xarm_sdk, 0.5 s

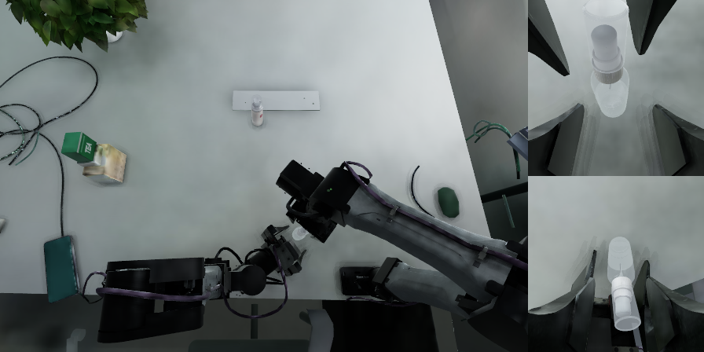R 134 -112 88, 4 -6 -100, -63 -78 2, 53. L 105 -91 29, 56 -80 -21, -82 -57 -2, 72. Camera 53 -6 729, 32 0 -95, 0 -100 0
right.set_servo_cartesian([134.3, -111.8, 88.1, 179.1, -4.0, -38.9])
right.set_gripper_position(519)
left.set_servo_cartesian([104.6, -90.9, 29.3, -175.6, -77.7, -59.7])
left.set_gripper_position(708)

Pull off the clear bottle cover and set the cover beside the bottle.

right.set_servo_cartesian([127.5, -110.2, 103.5, 179.8, -0.8, -37.5])
right.set_gripper_position(529)
left.set_servo_cartesian([121.9, -106.7, 34.3, -177.6, -83.1, -54.9])
left.set_gripper_position(702)
